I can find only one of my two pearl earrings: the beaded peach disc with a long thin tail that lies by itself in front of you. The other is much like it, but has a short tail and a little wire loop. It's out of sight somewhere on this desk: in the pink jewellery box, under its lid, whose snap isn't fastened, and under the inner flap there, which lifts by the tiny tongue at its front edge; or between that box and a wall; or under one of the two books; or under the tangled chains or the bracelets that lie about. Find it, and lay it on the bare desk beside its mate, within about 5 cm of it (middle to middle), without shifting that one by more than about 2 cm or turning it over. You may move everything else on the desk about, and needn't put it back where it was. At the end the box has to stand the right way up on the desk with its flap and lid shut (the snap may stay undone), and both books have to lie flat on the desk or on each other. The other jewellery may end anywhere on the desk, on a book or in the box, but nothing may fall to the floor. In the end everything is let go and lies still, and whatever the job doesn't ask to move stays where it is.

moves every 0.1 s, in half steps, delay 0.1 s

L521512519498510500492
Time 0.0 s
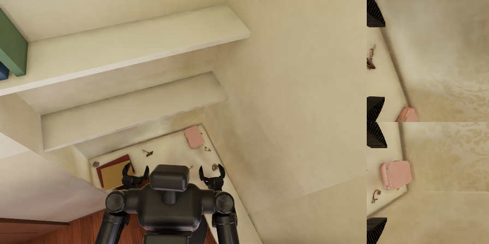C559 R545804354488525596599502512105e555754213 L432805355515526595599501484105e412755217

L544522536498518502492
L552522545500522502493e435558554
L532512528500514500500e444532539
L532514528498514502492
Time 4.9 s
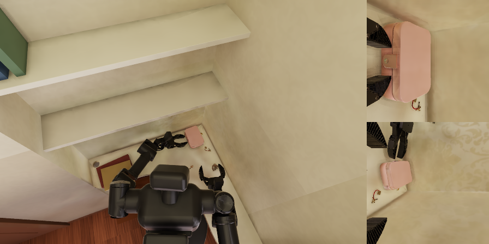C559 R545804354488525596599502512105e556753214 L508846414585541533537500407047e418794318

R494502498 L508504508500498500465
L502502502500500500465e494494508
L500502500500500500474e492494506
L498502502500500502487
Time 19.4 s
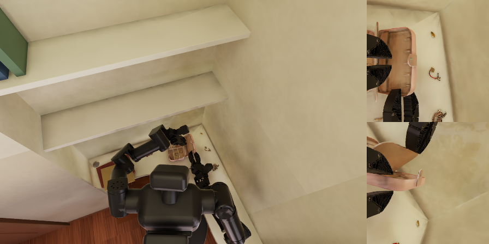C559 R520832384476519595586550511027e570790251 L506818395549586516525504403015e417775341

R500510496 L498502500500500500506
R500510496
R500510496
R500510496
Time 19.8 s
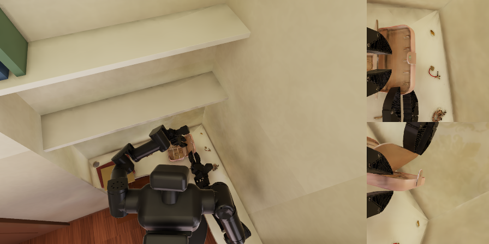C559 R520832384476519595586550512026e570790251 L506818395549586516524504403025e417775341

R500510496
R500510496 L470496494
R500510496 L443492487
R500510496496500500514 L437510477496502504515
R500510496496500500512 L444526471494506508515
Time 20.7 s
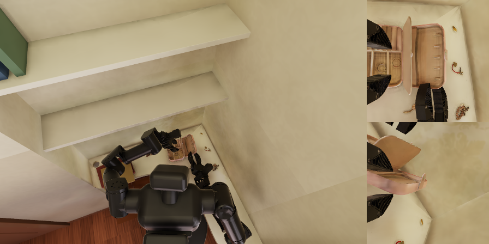C559 R520834383476521595586550511037e570790251 L489824389543589512522502402047e404774337

L483516483
L487512487498502502516
L485514485498502502516
L483516485498504502512e480490497
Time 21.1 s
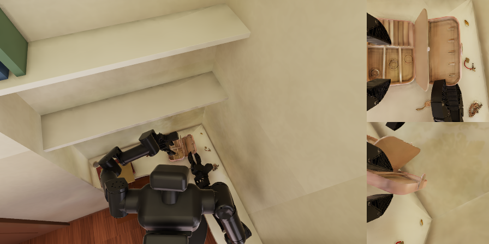C559 R520834383476521595586550511037e570790251 L484828386541591509520501402061e400773335

L489512487498504502505e484488501
L490506495
L492506494
L492506492498502502500
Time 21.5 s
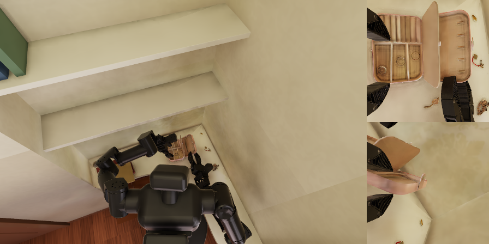C559 R520834383476521595586550511037e570790251 L481831384539592508519500402069e397772334

L494506492
L494506492
L496504494
hold
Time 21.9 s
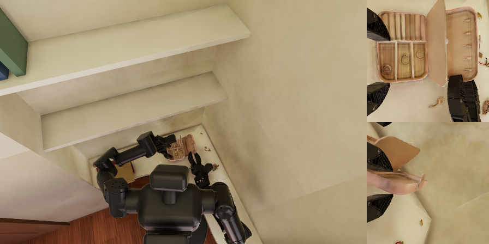C559 R520834383476521595586550511037e570790251 L479833382538592507518500402069e395772333

L504496500
L504498500
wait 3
R498500502502498498500 L475492487502500498500
R496500502502496496500 L448484473502498494500
R494500502500494496500 L434484469502494492500
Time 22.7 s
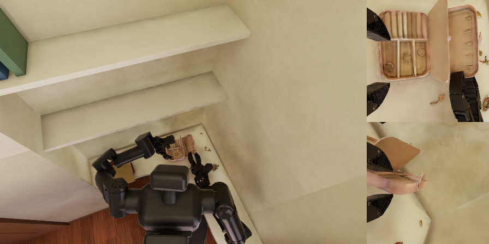C559 R519834383475520595586549512037e571790251 L476831380540591507518500402069e392772330

R494500502 L461490480502496494500
R488490501505492486500 L462496472510498493500
R482482497509490474500 L456498458518500491500
R484484497505492482500 L460504462512498495500
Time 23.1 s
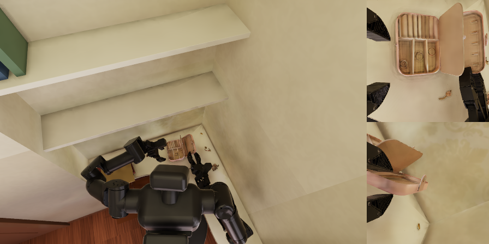C559 R518833383473521594589542517037e573790252 L467829375545588514520505402069e380770317

R480484497507490480500 L472510459518500495494
R474482495510488469500 L472512453532502490494
R468482494510488467500 L463522436534502492491
R466484492510488469500 L462524434532502492493
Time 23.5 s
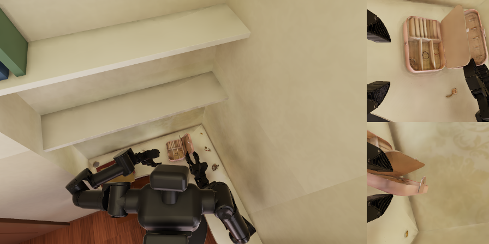C559 R513829382470521593595519526037e577789254 L459830367551579534521527406063e366761297

R466486492510486469500 L464526432530502492492
R466490492510486467500 L460528432530502494494
R464492492512488467500 L458530432530500496492
R462496492512488469500 L458532432528498499494
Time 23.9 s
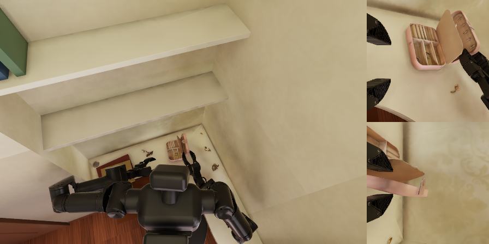C559 R507827381467521592593494535037e580789257 L453832357555563555524551417055e358743288

R461500490512486469500 L459530436526496503492
R464502492512486467500 L457528440526496505494
R466506492512488467500 L455526444526494507495
R466508492512488469500e493508512 L451526446524490509500
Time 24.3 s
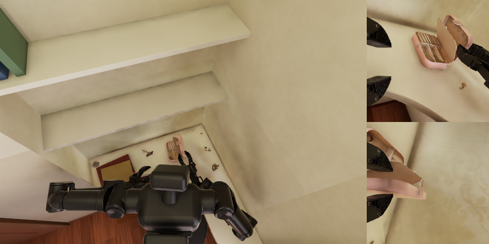C559 R501827379464521591586471541037e581789260 L445835348552551568525567430047e357739287

R466512492512488469500e493510514 L453522448525488511500
R468516492512488469500 L451522450523486513500
R468520494514488469500 L450520455523482515500
R470524494514488469500 L448520457523480517500
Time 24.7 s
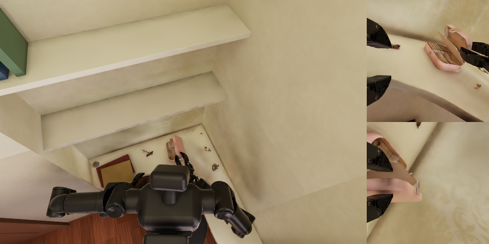C559 R494829378461520590573448544037e580791264 L435837340541539582525582448046e358744281

R474526493512488467500 L448518459521478517500
R474526493512486467500 L446518461521478519500
R476528495514486469500 L448516461521478519500
R480532495516488469500 L448516461521478521500
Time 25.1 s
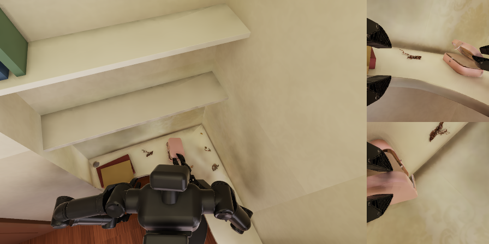C559 R489834376457520588552426543037e580792268 L422840332519526595520593470046e363753269

R493522480509492481500 L446514463521478521500e536540432
R502512464 L446514463521478519500e542538428
R508506458500500500500e508488468 L442514463523476521500
R508504458e506488466 L442514465523476521500
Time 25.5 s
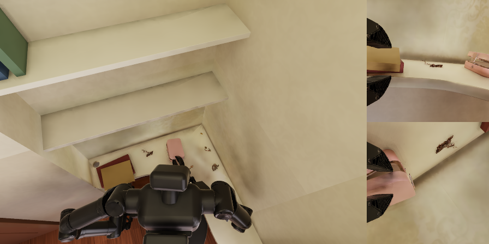C559 R488837372456520587545420541037e581792269 L412841326503513599512598487046e370761258

R525498473494510508500 L444514465523476521500
R539490484491516517500 L444514465523476521500e567540438
R550484493489520523500 L451518485519480517500e563536449
R556482499489522525500 L454520498513484513500
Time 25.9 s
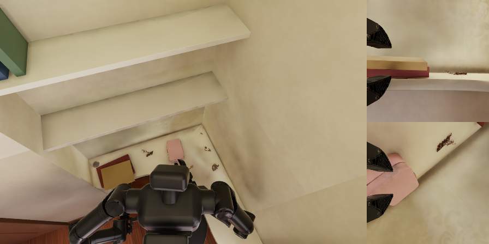C559 R494836367461520590555427541037e582789262 L402844319486494599499600505046e381769247

R558482503489522525500 L474510507506492508500
R558482503489524525500 L492502504e521504481
R558480503489524525506 Le523498473
R556480501487524525506 L496502496
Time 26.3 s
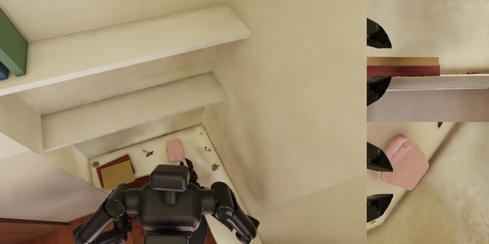C559 R506832368473522594574443535037e584785255 L398845320481489598494599510046e387772244

R558480501487524525506
R558480501489524525500
R558480503489524525500 Le525498475
R558480503489524527500 Le530498470
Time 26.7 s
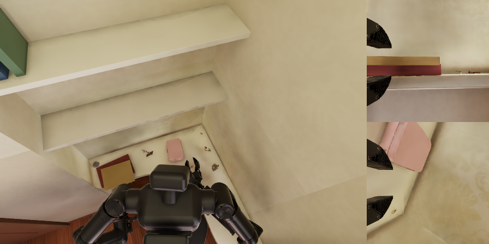C559 R517828368484527595589461526044e584782249 L398845320481489598494599510046e388772242

R558478503489524527500 L494500494
R558480503489524525500
R536486502495514512500
R532490500495512510505e485492477 Le527500477
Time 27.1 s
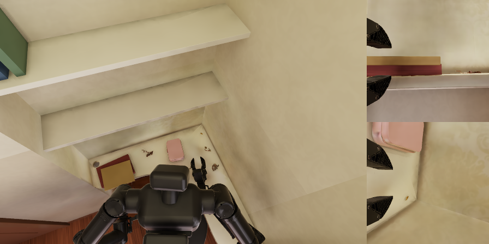C559 R528824369494532595597480513044e582778243 L397846320480490598494599509046e391772239

R536492500491514517505e481492473 Le531500474
R538488500493516514500 L494502494
R522494501496510506500
R516496501496506506500
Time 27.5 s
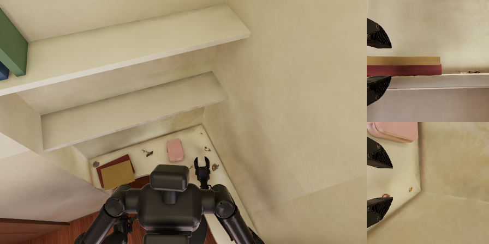C559 R535822369500536593599490504048e580777238 L397846320480490598494599509046e394772236

R518496501496508508500
R520494501496508508500 Le525500483
R516496499496506506500 Le525500481
R516494499498506506500 L496500498
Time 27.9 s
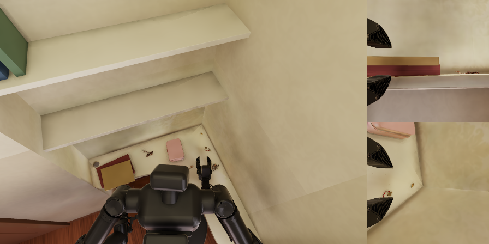C559 R538821369502538592600495500048e578776237 L397846320481489598494599510046e395772235

R516496499496506506500
R516496501496506506500
R510496501
R504502500 Le519502489
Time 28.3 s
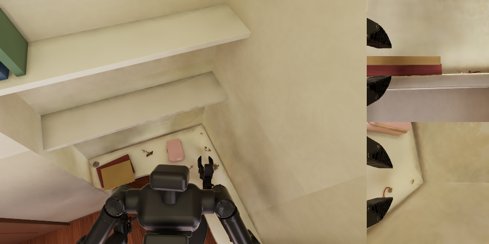C559 R541819369504540592600500496048e578776236 L397846320481489598494599510046e397772234

R502504498 Le517502489
L496500496
hold
hold
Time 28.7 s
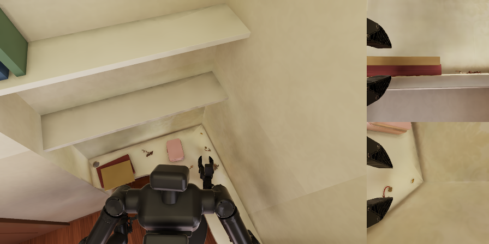C559 R541820369504540591600500496048e577776236 L397846320480490598494599509046e398772233

hold
hold
hold
hold
hold
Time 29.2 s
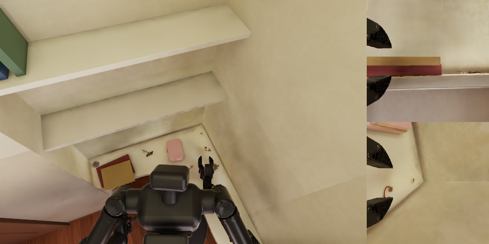C559 R541820369504540591600500496048e577776236 L397845320481489598494599510046e398772233

L495496520
L488492539
L485488549
L484488547504500502500
L488490537e502510506
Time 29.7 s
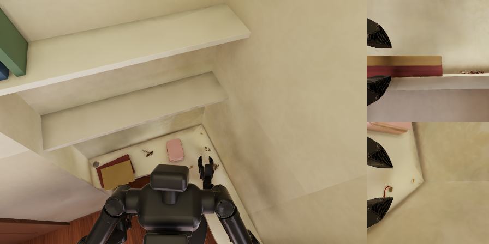C559 R541820369504540591600500496048e577776236 L395845326481490598494599509046e397772234

L491494528e504508504
L497496516502498500460
L498496508502498500460
L500498502500500500464
